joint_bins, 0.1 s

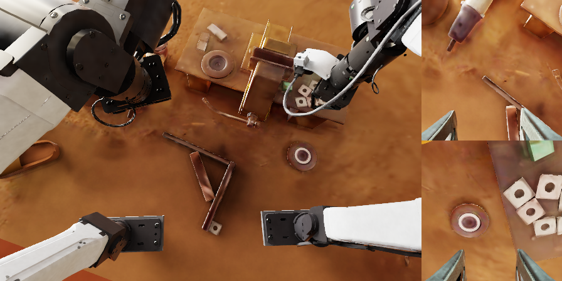R joints -7 96 76 -69 0 -60, 300 -267 216, 1 0 -100, 80 -60 1, 41. L joints -29 80 77 -69 -17 -41, 281 128 306, 39 11 -92, 25 -97 -1, 50. Camera 82 11 650, 27 -2 -96, -4 -100 1

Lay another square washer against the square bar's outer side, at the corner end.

125 135 136 126 128 123 104 128 128 128 128 128 128 131
